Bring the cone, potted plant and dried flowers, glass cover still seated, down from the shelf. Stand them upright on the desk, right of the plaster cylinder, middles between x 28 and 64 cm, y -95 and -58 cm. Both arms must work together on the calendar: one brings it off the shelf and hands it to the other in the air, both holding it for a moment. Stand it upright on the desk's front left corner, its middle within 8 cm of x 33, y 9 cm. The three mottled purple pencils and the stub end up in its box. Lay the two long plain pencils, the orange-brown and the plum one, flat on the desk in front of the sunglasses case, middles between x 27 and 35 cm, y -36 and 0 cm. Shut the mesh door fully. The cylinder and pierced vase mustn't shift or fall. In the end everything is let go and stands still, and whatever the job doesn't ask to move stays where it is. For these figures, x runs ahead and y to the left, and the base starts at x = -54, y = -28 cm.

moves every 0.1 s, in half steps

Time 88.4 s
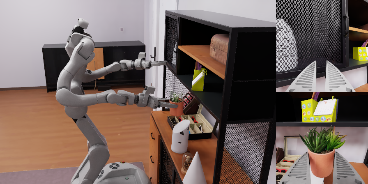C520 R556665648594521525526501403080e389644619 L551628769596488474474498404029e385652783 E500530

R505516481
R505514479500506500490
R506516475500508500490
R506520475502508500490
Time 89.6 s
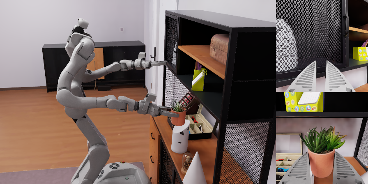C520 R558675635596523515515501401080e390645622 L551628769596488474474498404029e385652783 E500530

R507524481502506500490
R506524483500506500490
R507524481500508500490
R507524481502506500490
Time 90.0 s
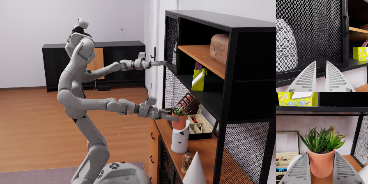C520 R559680631597523511511501401080e390646624 L551628769596488474474498404029e385652783 E500530

R507526489502506500490
R505528495500506500490
R507530498500506500490
R507530496502506500490
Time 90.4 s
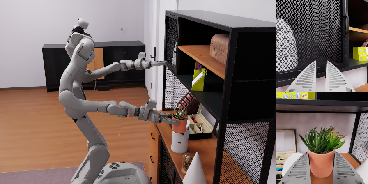C520 R559686629597523507507501400080e392648627 L551628769596488474474498404029e385652783 E500530

R507530498502506500490
R507530498500508500490
R507530498500508500490
R506518499
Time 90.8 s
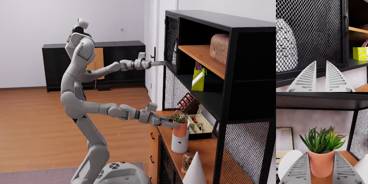C520 R560691628597524503503500400080e393649630 L551628769596488474474498404029e385652783 E500530

R506520499
R506526499502504500490
R506532501502506500490e512510528
R508530502500508498490e513512530
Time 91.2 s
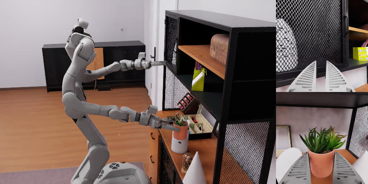C520 R561696628597524500500500400080e395651633 L551628769596488474474498404029e385652783 E500530

R508532502502506500490
R508530502502506500490
R508528502500506500490
R505522503
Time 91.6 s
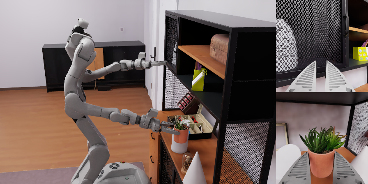C520 R562702628597524496496500400080e397652637 L551628769596488474474498404029e385652783 E500530

R506522501502504499490
R506526501502506499490
R506532501500506500490
R508530502500506500490
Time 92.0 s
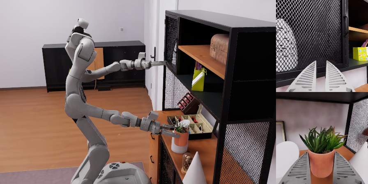C520 R562707627597523493493500400080e400653640 L551628769596488474474498404029e385652783 E500530

R507530504502506500490
R507530504502506500490
R508530502500506500490
R507522504
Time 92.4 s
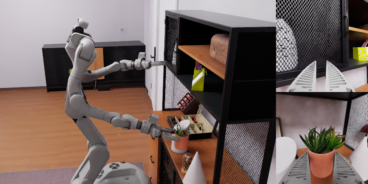C520 R563713627597524489489501401080e403655643 L551628769596488474474498404029e385652783 E500530

R507520504500504498490
R507524504500506498490
R507532504502506500490
R507530506
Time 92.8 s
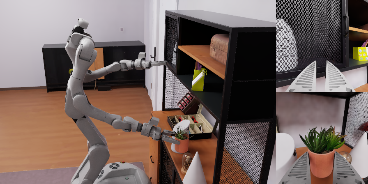C520 R564718626596524486486501401080e407656646 L551628769596488474474498404029e385652783 E500530

R507528504500504500490
R507528506500506500490
R509528506502506500490
R507522506
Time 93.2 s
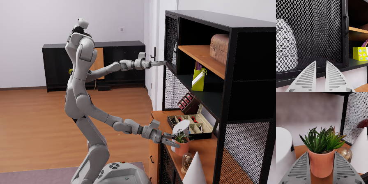C520 R565724626596524483482501402080e412656649 L551628769596488474474498404029e385652783 E500530

R507522506
R507524506
R506526508500500500490
R506524508
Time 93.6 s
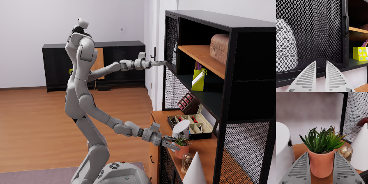C520 R565729626595524482481501402080e416657650 L551628769596488474474498404029e385652783 E500530

R506522510
R506518510500500498490
R506516510
R506516508
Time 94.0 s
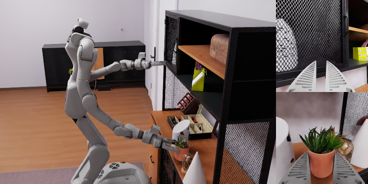C520 R565732626595523482481501402080e421657652 L551628769596488474474498404029e385652783 E500530

R506514508
R506512508
R506510508
R504506507
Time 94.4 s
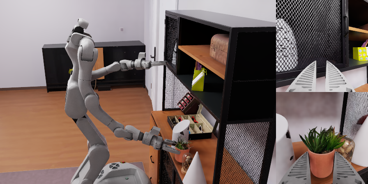C520 R566735626595523482481501402080e424657653 L551628769596488474474498404029e385652783 E500530

R504506507
R505508505
R505510505
R505508505
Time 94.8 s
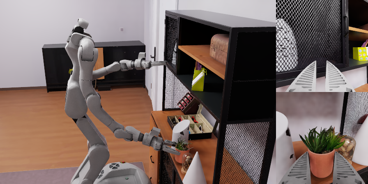C520 R566737626596523482481501402080e427657654 L551628769596488474474498404029e385652783 E500530

R503508505
R503508503
R505508503
R505508503
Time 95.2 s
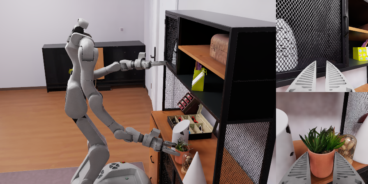C520 R566739627596523482482501402080e430657654 L551628769596488474474498404029e385652783 E500530

R506506501
R504504501
R502506500
R502506500
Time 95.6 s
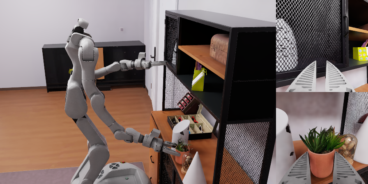C520 R566739627596523482482501402080e433656655 L551628769596488474474498404029e385652783 E500530

R502506500
R500506500
R500504500
R500506500
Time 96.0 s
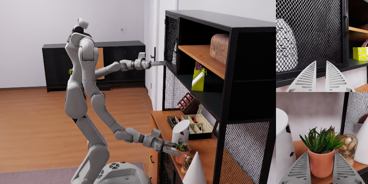C520 R567739627596523482482501402080e434656655 L551628769596488474474498404029e385652783 E500530

R498506500
R498504500
R498504500
R498504500
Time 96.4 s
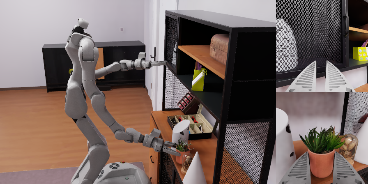C520 R567739627596523482482501402080e434656655 L551628769596488474474498404029e385652783 E500530

R499504498
R499504498
R498504500
R498504500500502502518
R498504500500502502518
